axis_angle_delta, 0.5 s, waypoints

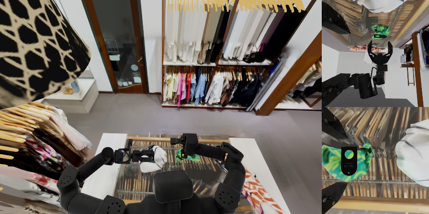R 435 -181 73, -1 0 -100, 99 -11 -1, 103. L 355 68 220, 1 -98 -21, 0 -21 98, 97. Camera -53 44 1190, 68 -4 -73, -7 -100 -1

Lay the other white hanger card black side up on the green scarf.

right position: 1.1 -4.8 8.3; rotation: -0.24 -0.97 -0.07 0.3; gripper: 10.3
left position: 0.0 0.0 0.0; rotation: -0.64 0.76 0.10 0.1; gripper: 9.6
